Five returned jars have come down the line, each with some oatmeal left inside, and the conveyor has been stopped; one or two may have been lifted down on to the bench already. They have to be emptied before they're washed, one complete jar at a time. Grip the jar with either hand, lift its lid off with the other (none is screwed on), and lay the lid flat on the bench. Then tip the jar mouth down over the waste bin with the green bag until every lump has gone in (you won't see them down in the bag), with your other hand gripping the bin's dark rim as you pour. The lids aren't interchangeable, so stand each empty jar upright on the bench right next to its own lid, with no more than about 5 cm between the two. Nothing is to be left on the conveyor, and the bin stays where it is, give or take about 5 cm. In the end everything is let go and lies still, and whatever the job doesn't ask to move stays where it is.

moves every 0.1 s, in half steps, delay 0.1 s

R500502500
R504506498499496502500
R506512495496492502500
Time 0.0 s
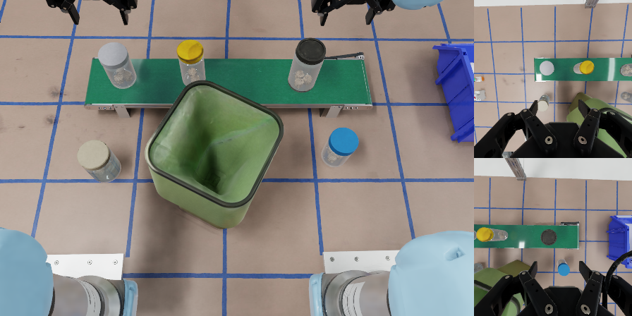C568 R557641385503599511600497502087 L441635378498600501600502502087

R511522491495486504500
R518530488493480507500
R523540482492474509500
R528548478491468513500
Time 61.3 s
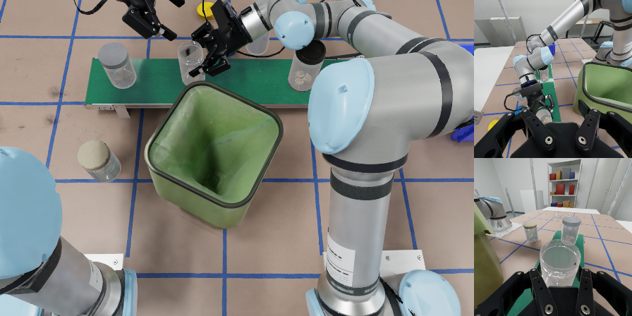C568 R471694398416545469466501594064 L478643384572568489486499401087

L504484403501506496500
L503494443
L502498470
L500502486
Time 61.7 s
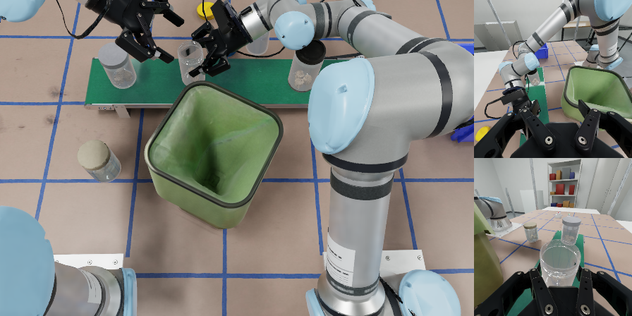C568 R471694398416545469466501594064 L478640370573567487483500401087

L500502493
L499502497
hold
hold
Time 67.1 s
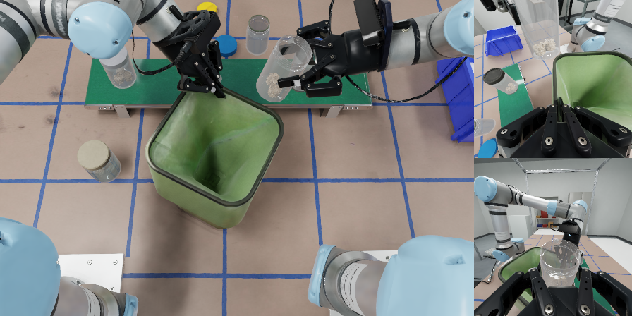C568 R520631351403525495495500600064 L498661356554579472454500411008

R501494491
R501498496
hold
R482500487502494501490
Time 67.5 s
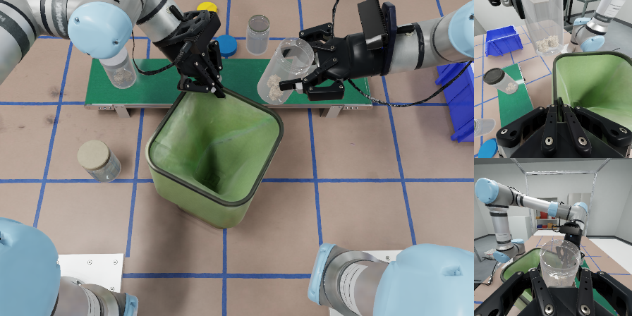C568 R520630349403524495495501600064 L498661356554579472454500411008

R439502455499478504490
R383504409499456509490
R332506359498436513490
R308506321496422517490
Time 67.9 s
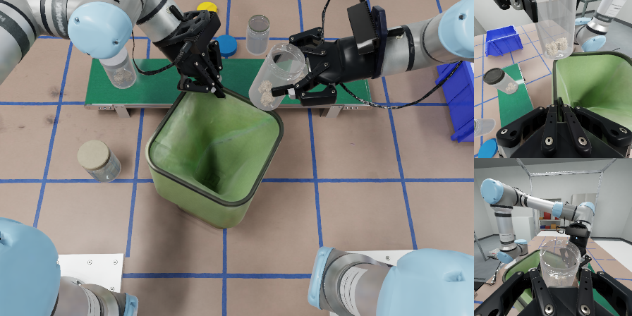C568 R514630344403522488488501599064 L498661356554579472454500411008

R345504348496436512490
R359504346495438514490
R394504373496452509490
R426504410497466508490
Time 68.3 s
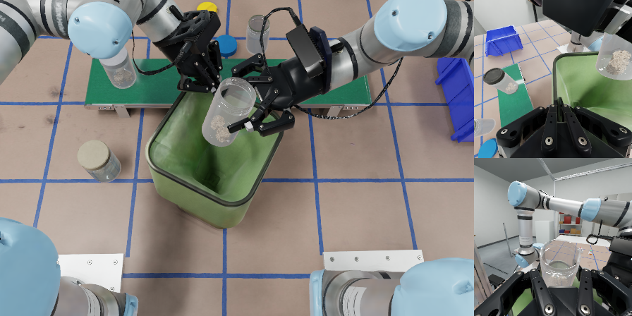C568 R494631325409516461461501592064 L498661356554579472454500411008

R455502442499478504490
R476502468499488502490
R489500485500494500490
R493500493
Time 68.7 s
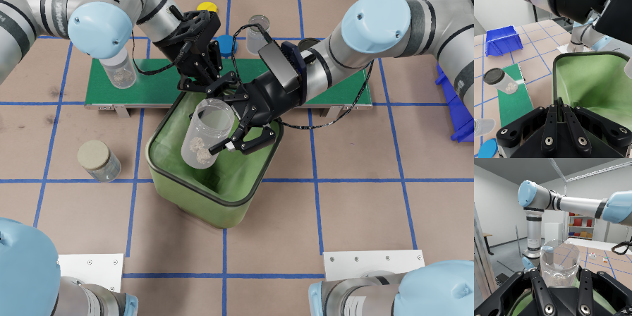C568 R487631316414514451451500587064 L498661356554579472454500411008

R497500498
hold
hold
hold
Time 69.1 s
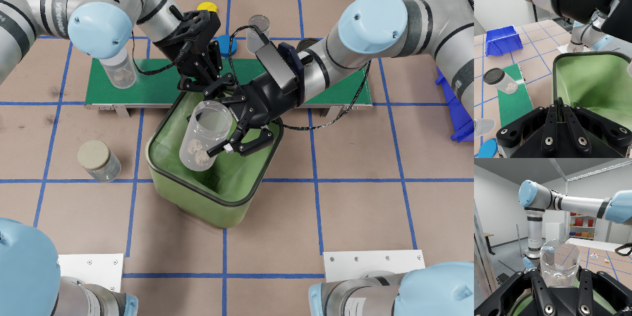C568 R486631316414514450450500586064 L498661356554579472454500411008

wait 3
R500500500463506479490
R500500500425512458490
R500500500391518436490
R500500500367522422490
R500500500354524416490
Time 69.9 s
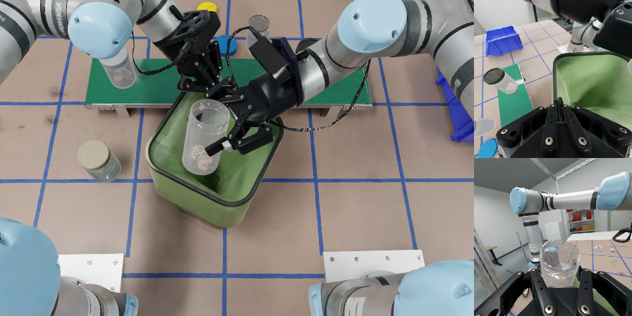C568 R486631316414514450455528585064 L498661356554579472454500411008

R500500500347526411490
R500500500344526409490
R500500500342526408490
R501500498339526405490
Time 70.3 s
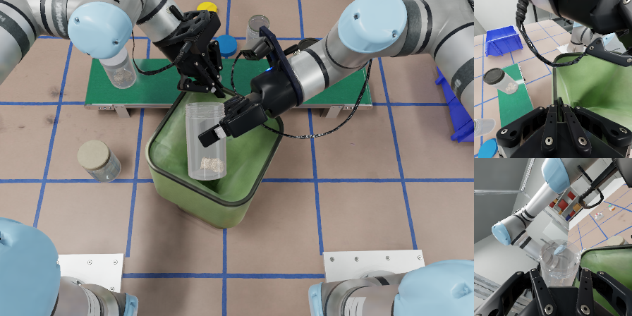C568 R486631316414514450482583554064 L498661356554579472454500411008

R501500498336528403490
R501500498333528401490
R501500498329528399490
R501500498325530398490
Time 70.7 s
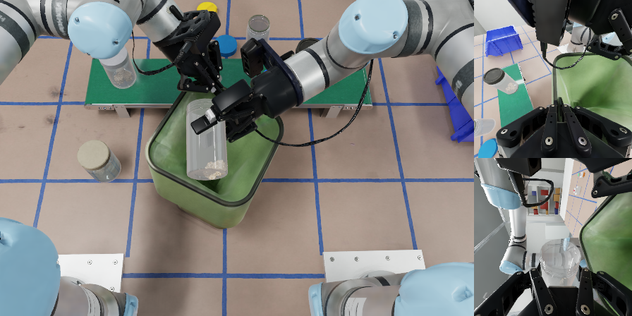C568 R486631316415514450518598498064 L498661356554579472454500411008

R501500498322530396490
R500500500318530393490
R500500500315532391490
R500500500347526411490
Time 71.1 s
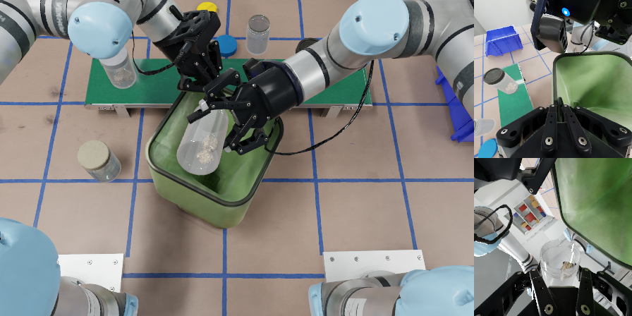C568 R486631316415514450545569444064 L498661356554579472454500411008

R500500500383520431490
R501500498415514451490
R499500497448508469490
R499500497473504483490
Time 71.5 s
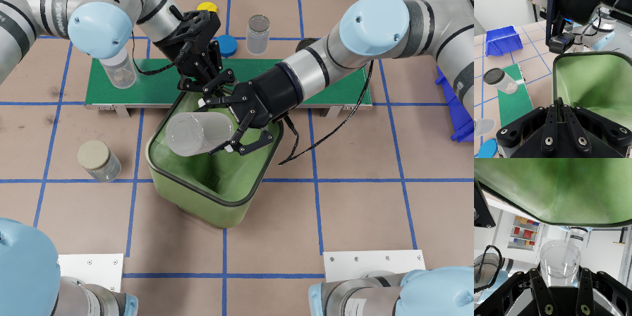C568 R486631316415514450552519417064 L498661356554579472454500411008

R499500497486502493490
R499500497493500495490
hold
hold
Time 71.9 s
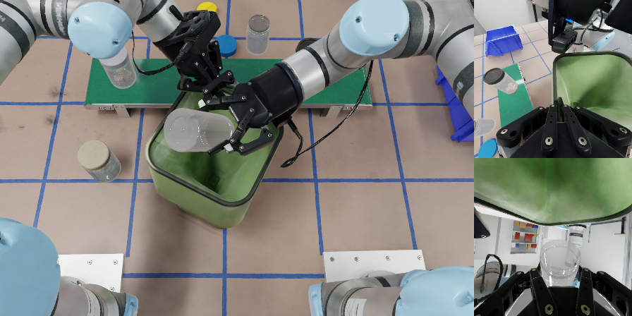C568 R486631316415514450552509415064 L498661356554579472454500411008

hold
hold
hold
hold
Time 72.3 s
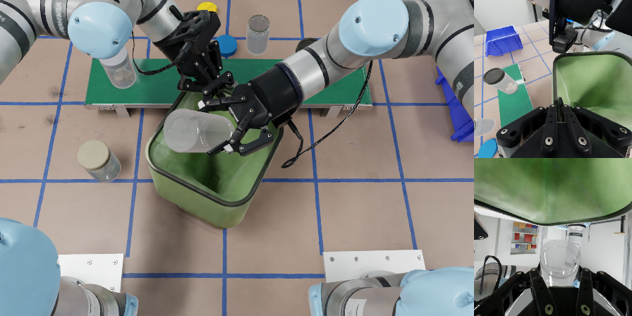C568 R486631316415515449552507415064 L498661356554579472454500411008

R506502512508504503490
R524510543525512510490
R553520585548524519490
R587532631575538525490
R622540668603548527490
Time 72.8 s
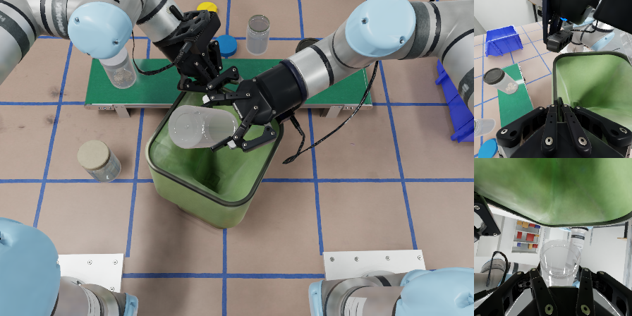C568 R489632320413516454548517414064 L498661356554579472454500411008

R654544689622556524490
R674544691631558518490
R642532647602544510490
R641528630598542502490
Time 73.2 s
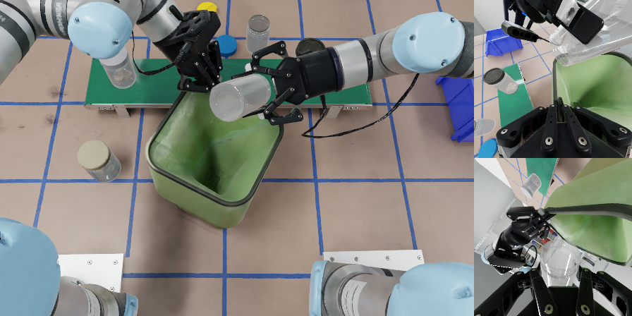C568 R505637341404521483526560424064 L498661356554579472454500411008

R628524606584536498490
R608518582569530495490
R579514557549520495490
R549508534529512496490
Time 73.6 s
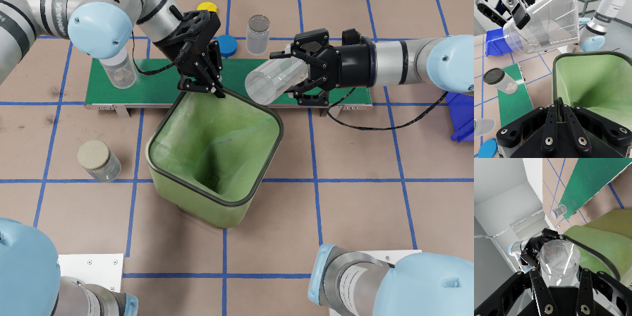C568 R520640355403522506516584448064 L498661356554579472454500411008

R526506518516508499490
R513504509507504500490
R507502505
R504502501
